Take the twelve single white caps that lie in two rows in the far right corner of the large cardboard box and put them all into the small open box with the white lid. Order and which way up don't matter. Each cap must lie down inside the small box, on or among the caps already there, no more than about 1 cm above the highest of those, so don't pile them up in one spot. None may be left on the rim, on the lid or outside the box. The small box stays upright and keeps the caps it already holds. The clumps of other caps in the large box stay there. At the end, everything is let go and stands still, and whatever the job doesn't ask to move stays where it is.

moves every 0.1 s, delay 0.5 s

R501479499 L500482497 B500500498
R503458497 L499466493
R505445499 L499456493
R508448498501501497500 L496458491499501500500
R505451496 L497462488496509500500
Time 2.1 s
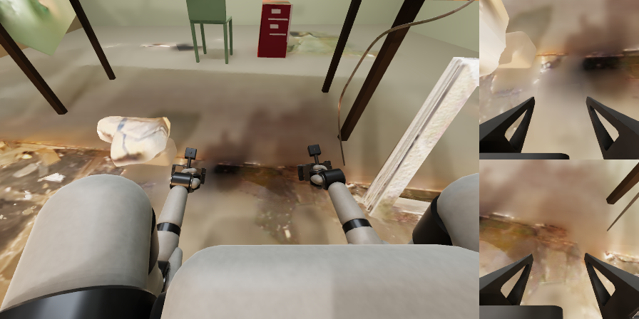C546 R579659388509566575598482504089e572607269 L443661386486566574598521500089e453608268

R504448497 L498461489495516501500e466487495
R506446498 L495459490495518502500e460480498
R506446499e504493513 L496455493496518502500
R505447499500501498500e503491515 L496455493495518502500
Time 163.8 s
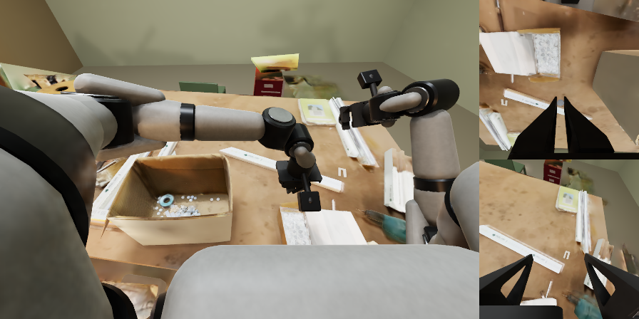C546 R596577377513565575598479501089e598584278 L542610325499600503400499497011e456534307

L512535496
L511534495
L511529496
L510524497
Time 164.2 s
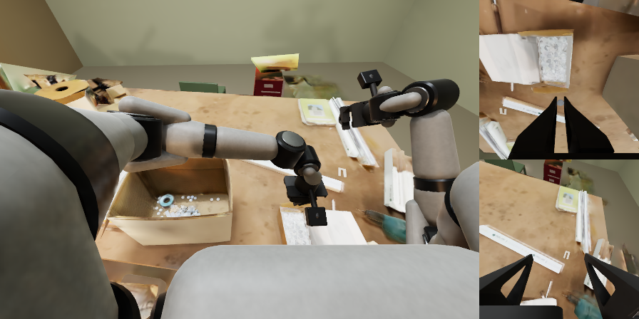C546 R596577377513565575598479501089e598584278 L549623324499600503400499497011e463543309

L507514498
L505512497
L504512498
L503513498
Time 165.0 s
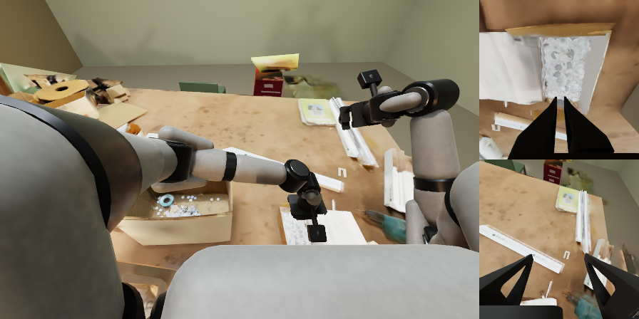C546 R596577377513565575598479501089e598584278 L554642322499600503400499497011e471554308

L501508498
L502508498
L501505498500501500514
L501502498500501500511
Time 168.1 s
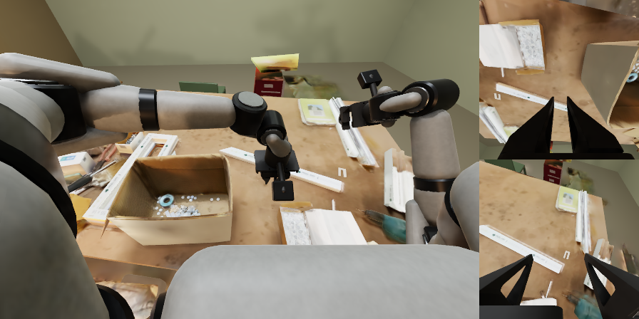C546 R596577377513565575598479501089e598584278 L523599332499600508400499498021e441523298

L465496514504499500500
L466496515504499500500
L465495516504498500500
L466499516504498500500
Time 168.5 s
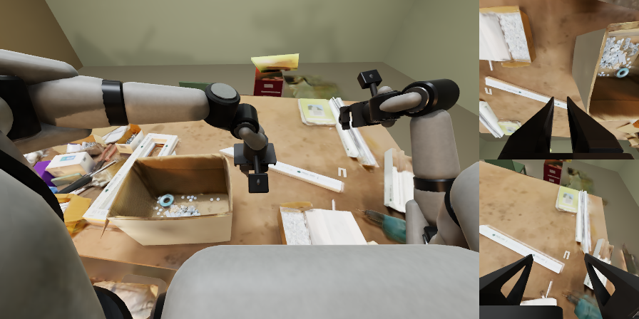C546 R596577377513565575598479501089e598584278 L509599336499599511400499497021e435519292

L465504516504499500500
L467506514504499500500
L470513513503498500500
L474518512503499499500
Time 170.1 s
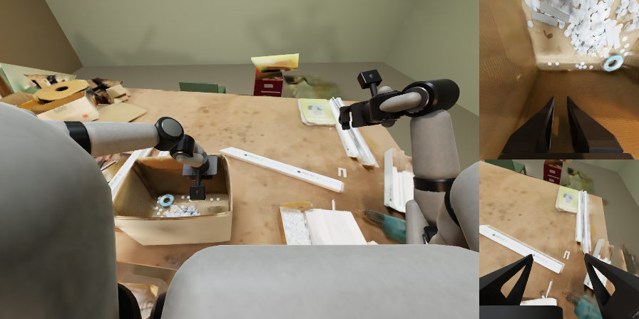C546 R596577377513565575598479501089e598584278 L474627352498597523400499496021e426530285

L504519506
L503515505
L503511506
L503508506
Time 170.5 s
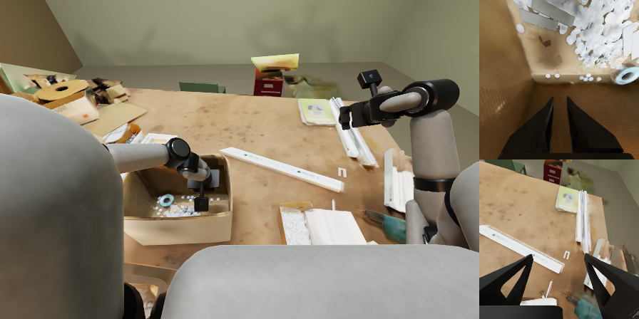C546 R596577377513565575598479501089e598584278 L474642351498598522400498497021e428540288

L502506506
L502505506
L501504506
L502504506
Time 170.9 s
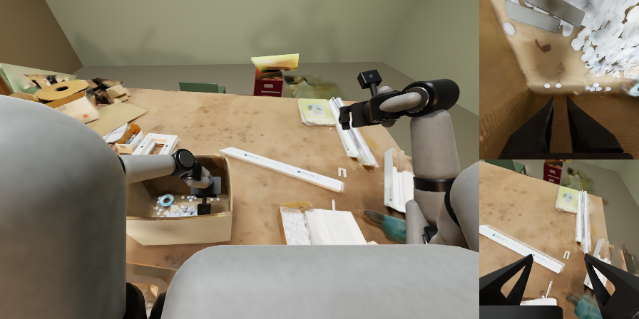C546 R596577377513565575598479501089e598584278 L475651351498598522400499497021e430546290

L502504505
L502502505
L501499505
L500497506
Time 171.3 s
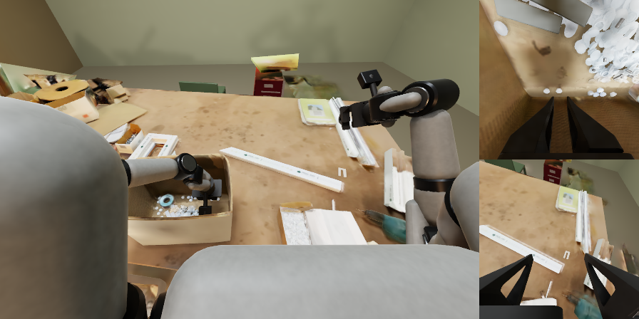C546 R596577377513565575598479501089e598584278 L475654351498598522400499497021e431549290

L500496506
L500497506
L500497506
L500497504
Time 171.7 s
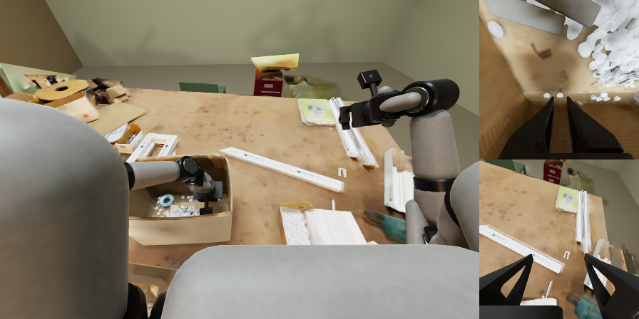C546 R596577377513565575598479501089e598584278 L475656351498598522400499497021e432550291

L501498501
L501498501
hold
hold
L500503501
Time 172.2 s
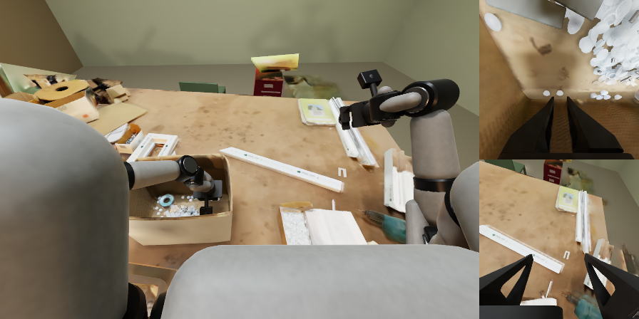C546 R596577377513565575598479501089e598584278 L475656352498597523400499496021e432550291

L500506501
L501508500
L501507499
L501507501
L501507501
L501507500
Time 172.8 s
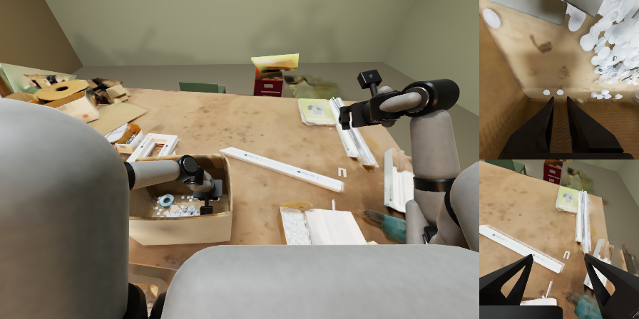C546 R596577377513565575598479501089e598584278 L475656353499597523400499496021e433551291

L501504499500500500495
L500501500500500500495
L500500500500500500490
L500500500500500500491
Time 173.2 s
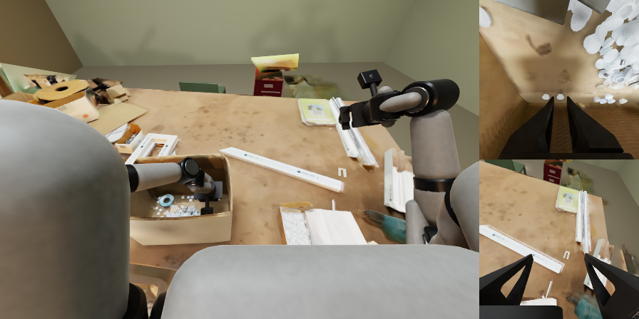C546 R596577377513565575598479501089e598584278 L475659353499597523400499496021e434553291

L500500500500500500493
L500500500500500500494
L500500500500500500495
L500500500500500500495
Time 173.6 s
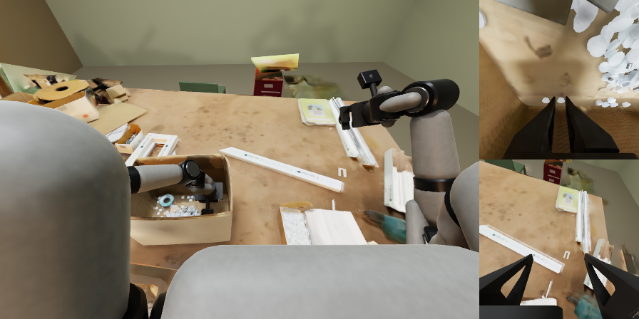C546 R596577377513565575598479501089e598584278 L476660353499597523400500496014e434554292

L500500500500500500505
hold
hold
hold
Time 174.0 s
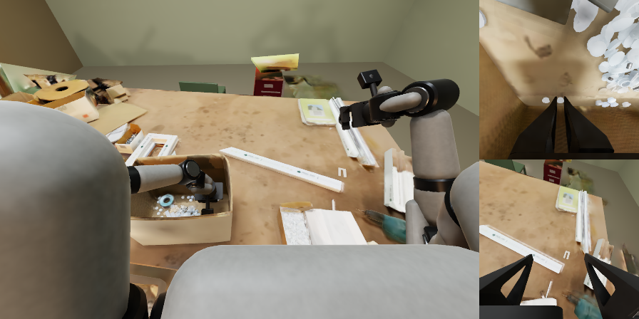C546 R596577377513565575598479501089e598584278 L476660353499597523400500496011e434554292

L498482498
L495465496
L493448499
L490444499
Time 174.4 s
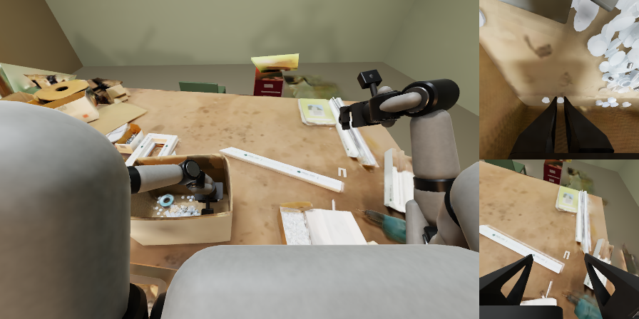C546 R596577377513565575598479501089e598584278 L476660353499597523400500496011e433552291

L493444496
L495445496
L495445496
L496445496
L502446494
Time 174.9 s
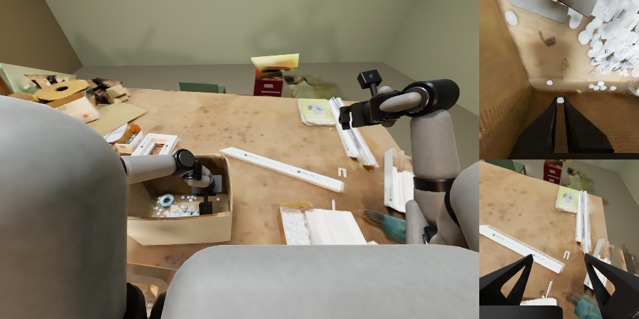C546 R596577377513565575598479501089e598584278 L475644353500597524400502495011e429543289

L508446493
L520451490
L528456488499501501500
L533470486
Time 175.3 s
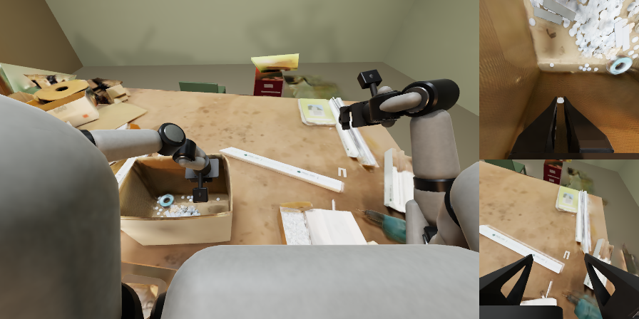C546 R596577377513565575598479501089e598584278 L475622352500597524400501495011e425529284

L534481488
L533487487499501501500
L533493485497501501500
L535496485
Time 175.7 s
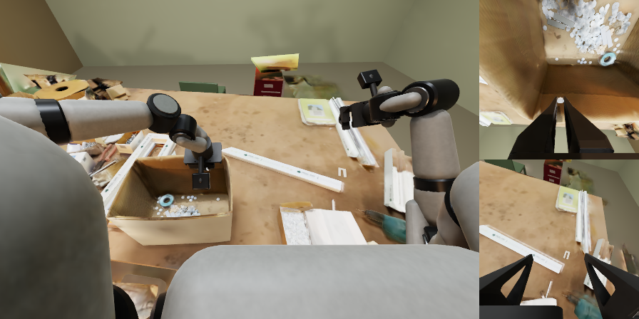C546 R596577377513565575598479501089e598584278 L482604347499598522400500495011e425520282

L535498484
L535499483498502500500e510510515
L535498485e511512516
L536500484497502500500
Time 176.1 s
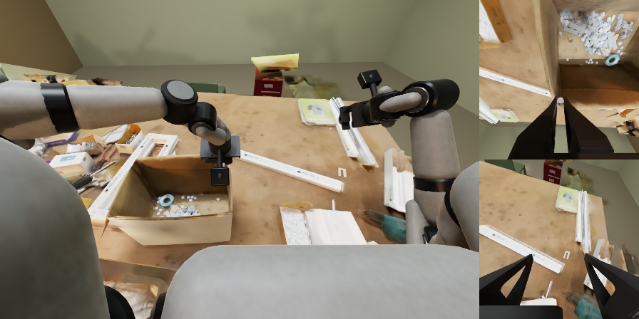C546 R596577377513565575598479501089e598584278 L495598344499598522400500495011e427518284

L536502484497502500500
L535504485
L533505485
L531512484
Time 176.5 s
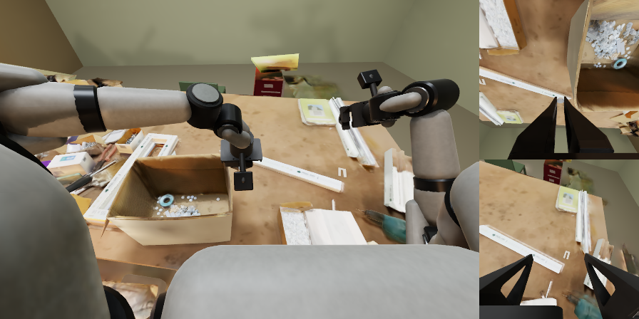C546 R596577377513565575598479501089e598584278 L508598339499598521400500495011e432521290

L531516486498501501500
L529518486
L525522488
L522527489e523512512
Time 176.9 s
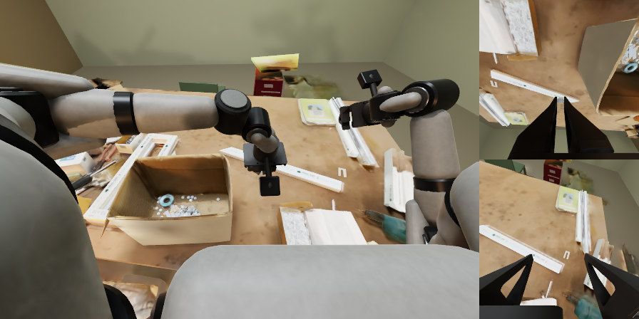C546 R596577377513565575598479501089e598584278 L523598335500598519400501496011e439526297

L520529490e523512510
L519528492499502501500
L517530493
L512534492
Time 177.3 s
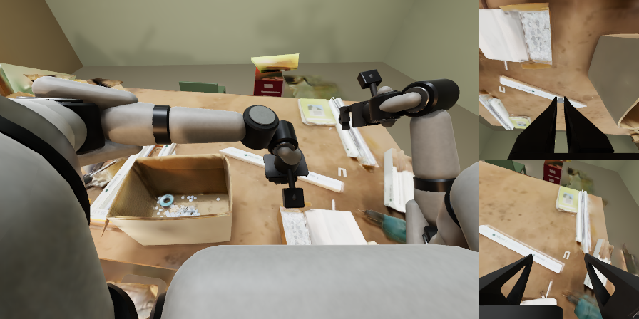C546 R596577377513565575598479501089e598584278 L535605331501598519400502497011e447533303

L511534492
L510534494
L509534494
L508532494
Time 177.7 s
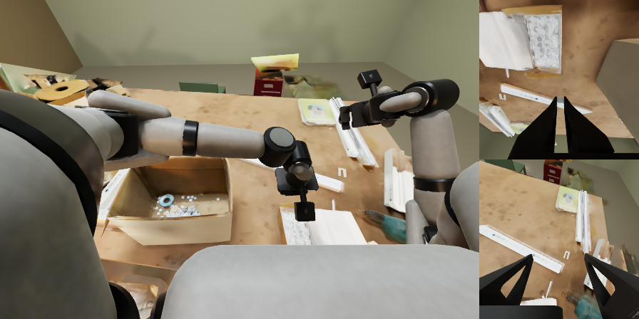C546 R596577377513565575598479501089e598584278 L542617329499598518400500497011e455540307

L508528494
L506523495
L503514496
L502511496
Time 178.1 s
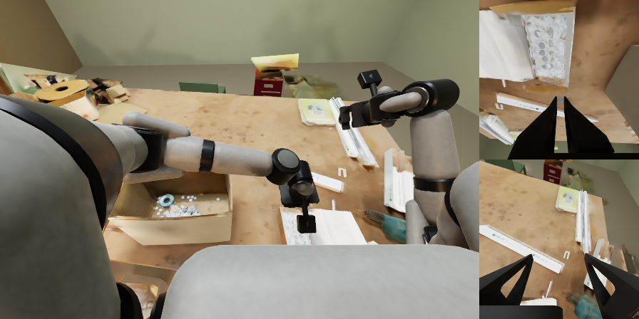C546 R596577377513565575598479501089e598584278 L546631328499598517400499497011e461548307

L502512497
L501513496
L500508496
L500506497
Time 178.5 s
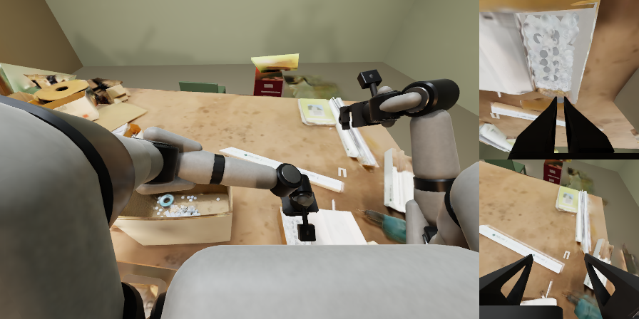C546 R596577377513565575598479501089e598584278 L548640327499599517400500497011e465554307

L499507497
L498509497
L499509496
L499507497
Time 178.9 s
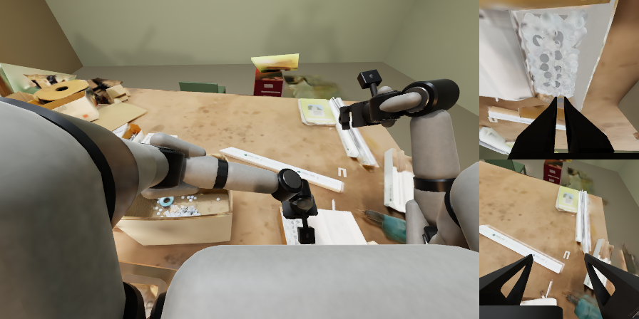C546 R596577377513565575598479501089e598584278 L549644327499599517400500497011e467556306

L499504496499501500514
L499502497500500500511
L498501497500501500507
L498501497
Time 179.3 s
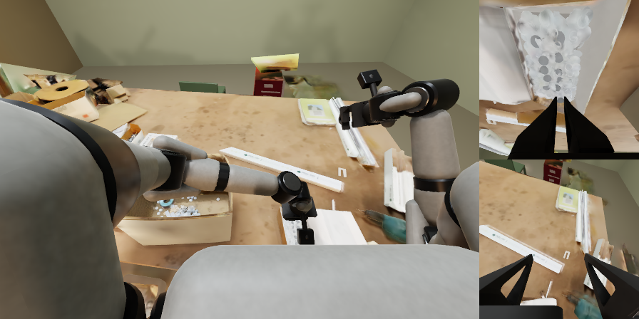C546 R596577377513565575598479501089e598584278 L549647327499599517400500497011e468557306

L498501497
L498501497
L499500498
hold
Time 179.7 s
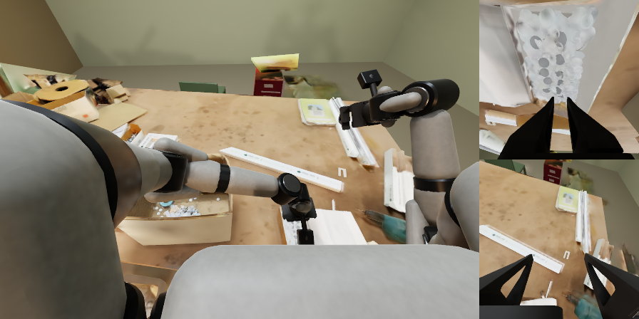C546 R596577377513565575598479501089e598584278 L549648327500599517400501497021e468558306

hold
hold
L495482500
L491464502
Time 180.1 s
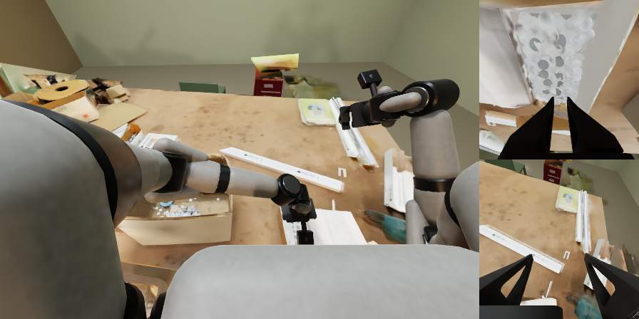C546 R596577377513565575598479501089e598584278 L549648326500599517400500497021e467557306

L488449505500499501528
L486445509501498501528
L485444509501499501516
L484445508
L479447509
L474449510
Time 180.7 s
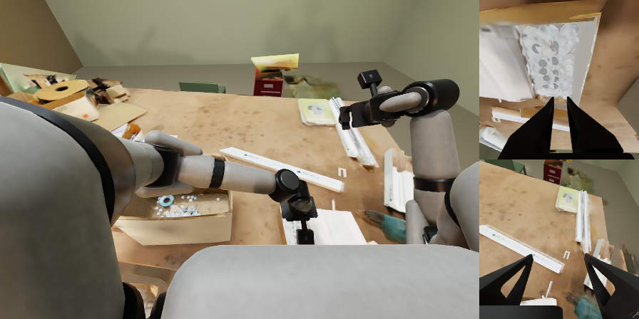C546 R596577377513565575598479501089e598584278 L547637325500599516400501499033e463551307

L464457513
L459461516502498501500
L459473515
L463482514
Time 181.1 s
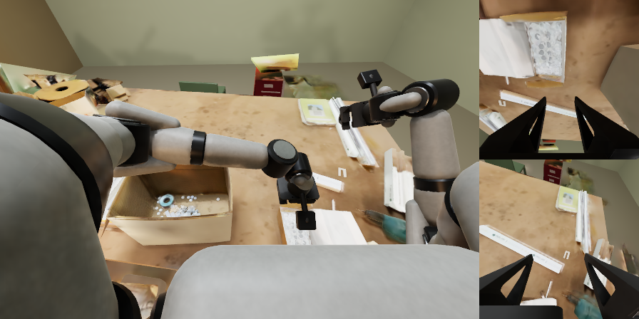C546 R596577377513565575598479501089e598584278 L541615327501599516400501499049e454538306

L467487512501499500500
L467490512
L467492513502499499500
L466494513
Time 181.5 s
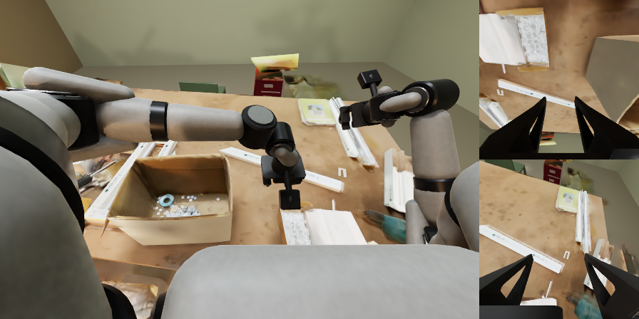C546 R596577377513565575598479501089e598584278 L526601332498598517400499498049e443527300

L465495514
L465495516503499500500
L463496517503499500500
L464499516
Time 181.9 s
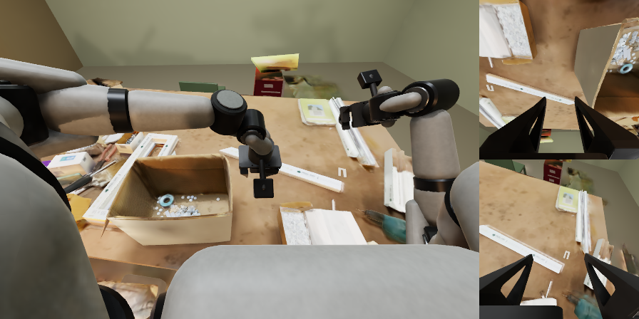C546 R596577377513565575598479501089e598584278 L512599336499598518400499497049e435521293

L464502516502498500500
L465504515502498500500
L469512514
L471519513502499500500
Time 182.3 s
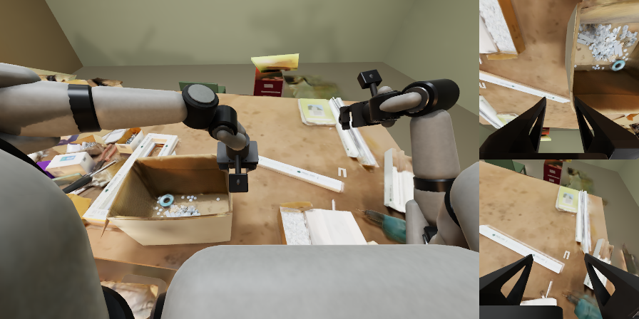C546 R596577377513565575598479501089e598584278 L499599340499598519400500498049e429518286

L474522511
L481527508
L487531508
L492533507
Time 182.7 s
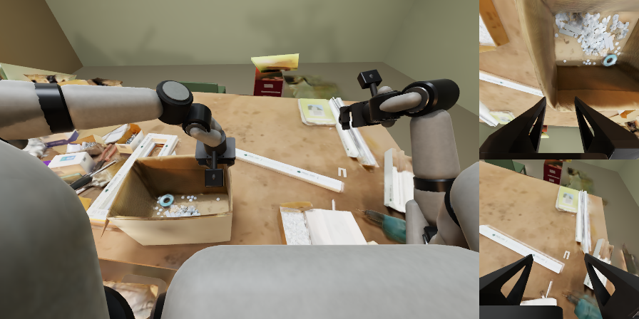C546 R596577377513565575598479501089e598584278 L485601346499598522400500497049e426518282

L499535505
L503536505
L506536504
L506536503
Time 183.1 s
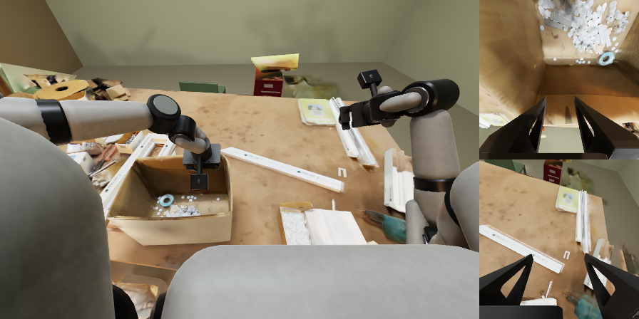C546 R596577377513565575598479501089e598584278 L476612350498597523400499496049e425523282

L506536503
L507537502
L507535501
L507530501
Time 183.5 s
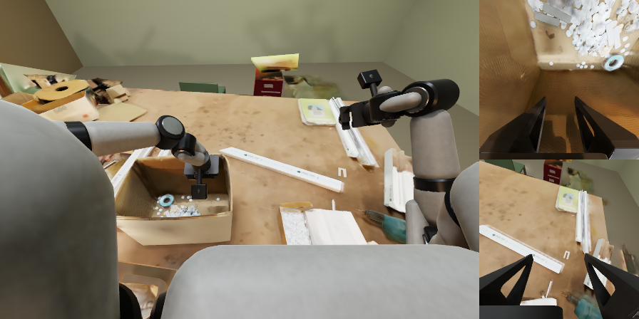C546 R596577377513565575598479501089e598584278 L475626352498597523400499497049e426531286

L506524502e505521503
L505519503e504518502
L504515503
L503511504
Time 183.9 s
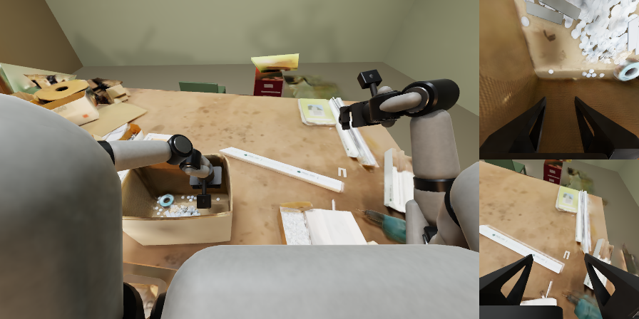C546 R596577377513565575598479501089e598584278 L476641353498597523400499497049e429540289

L504508504
L504506504
L503506504
L502505505
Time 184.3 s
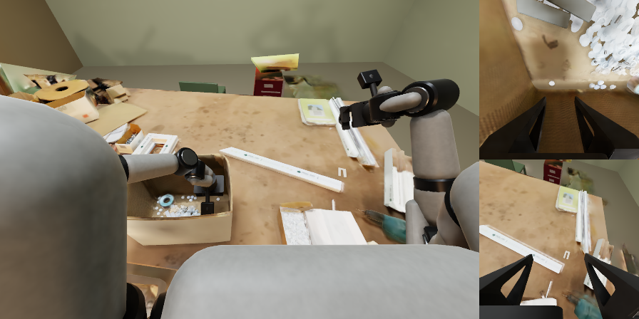C546 R596577377513565575598479501089e598584278 L477650352498598522400499497049e431547290

L502505505
L503504505
L503502505
L502499505
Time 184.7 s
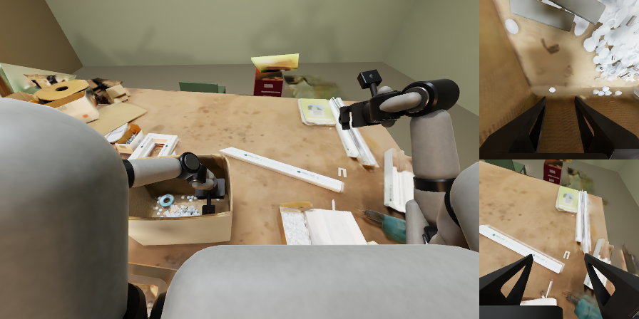C546 R596577377513565575598479501089e598584278 L478654352498598522400499497049e432550291

L501498505
L501498505
L501498505
L501498505
